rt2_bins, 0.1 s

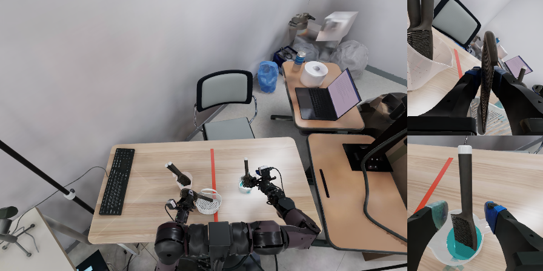R 375 -211 158, 83 35 -43, 32 -94 -14, 41. L 290 116 143, 95 -30 9, -26 -64 72, 9. Camera -154 30 1267, 57 1 -82, -3 -100 -3

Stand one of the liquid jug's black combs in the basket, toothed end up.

0 128 128 128 128 128 128 140 128 126 124 128 128 128 255
